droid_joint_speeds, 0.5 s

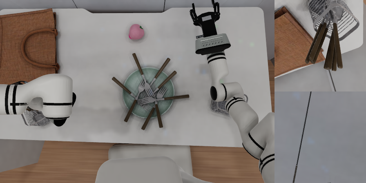R joints 40 116 -124 -22 59 -43 -18, 600 -203 180, 99 12 -5, 13 -96 24, 62. L joints -64 -68 157 116 -64 -115 28, 271 432 254, 15 77 -62, -92 34 21, 25. Camera 158 -9 889, 18 6 -98, -1 -100 -6

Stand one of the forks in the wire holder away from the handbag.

[-0.14, -0.13, 0.05, -0.42, 0.04, 0.31, -0.37, 0.35, -0.01, 0.03, 0.01, 0.00, 0.04, 0.06, 0.11, 0.00]
